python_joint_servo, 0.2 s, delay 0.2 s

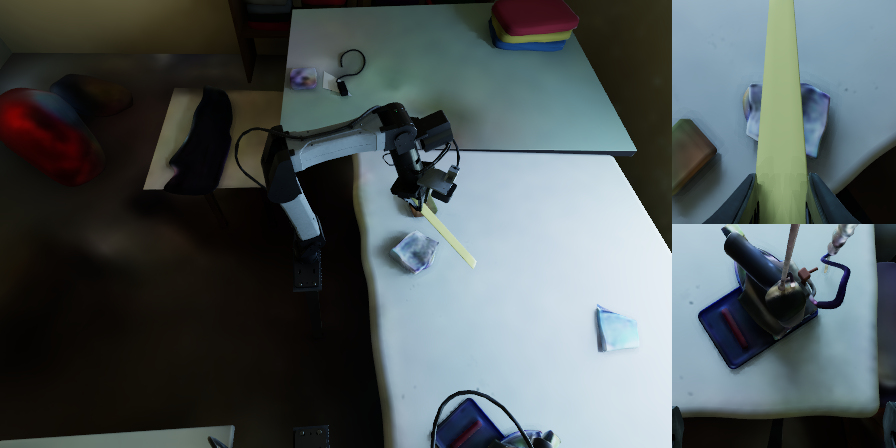R joints -12 77 99 -84 -7 -11, 274 -306 319, 49 2 -87, 2 -100 -1, 98. L joints 12 79 83 -75 17 44, 290 281 240, 36 -22 -90, -57 -82 -3, 25. Camera 55 -208 967, 3 52 -85, 100 -6 0
right.servo_j([-0.205, 1.336, 1.728, -1.470, -0.119, -0.193])
right.gripper.move(0.098)
left.servo_j([0.202, 1.376, 1.454, -1.313, 0.293, 0.772])
left.gripper.move(0.025)

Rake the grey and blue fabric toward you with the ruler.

left.servo_j([0.061, 1.470, 1.351, -0.937, 0.323, 0.523])
left.gripper.move(0.000)
